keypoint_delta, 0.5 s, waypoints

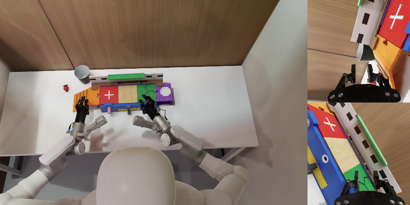R -41 1095 537, -53 14 84, 45 -79 41, 30. L -337 1097 531, 5 10 99, 29 95 -11, 24. Camera 1228, 1 90 43, 100 -1 0

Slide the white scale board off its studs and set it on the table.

R475499609469474478424462437 L519566470517475502542480493
